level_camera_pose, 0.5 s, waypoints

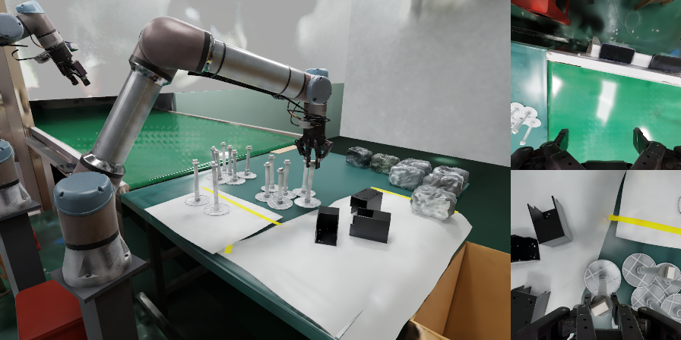R 203 325 1015, 1 100 -4, -83 3 56, 29. L -731 66 1318, 25 88 39, -83 -1 56, 88. Camera 489, 0 32 95, 100 0 0
R551581504501600496417503556029 L317517579525588539417499556088

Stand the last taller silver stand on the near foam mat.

R517580486500600499417500556000
